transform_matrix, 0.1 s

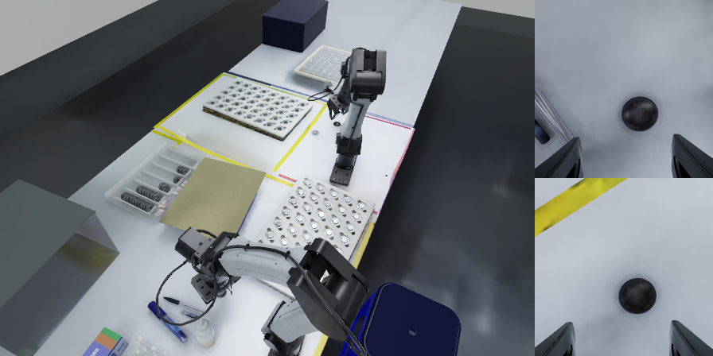R 86 -565 63, 19 -16 -97, -62 -79 1, 57. L 215 278 63, 23 -12 -97, -47 -88 0, 56. Camera -51 599 888, 24 -64 -73, -93 -35 0
right matrix: 0.761 -0.619 0.194 0.086 -0.598 -0.785 -0.161 -0.565 0.253 0.006 -0.968 0.063; gripper: 0.057
left matrix: 0.852 -0.470 0.229 0.215 -0.455 -0.882 -0.119 0.278 0.258 -0.003 -0.966 0.063; gripper: 0.056

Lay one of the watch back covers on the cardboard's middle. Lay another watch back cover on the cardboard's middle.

right matrix: 0.754 -0.628 0.191 0.085 -0.608 -0.778 -0.158 -0.563 0.248 0.003 -0.969 0.061; gripper: 0.056
left matrix: 0.849 -0.483 0.216 0.211 -0.467 -0.876 -0.120 0.277 0.247 0.001 -0.969 0.061
